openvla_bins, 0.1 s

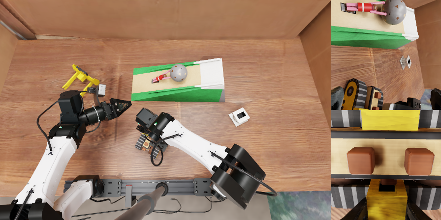R -11 130 779, -1 32 95, 49 -82 29, 32. L -156 -17 705, 80 -31 51, 50 -12 -86, 83. Camera 850, 0 -33 -95

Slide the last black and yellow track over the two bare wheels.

128 128 128 129 127 128 0 128 128 128 128 128 128 242
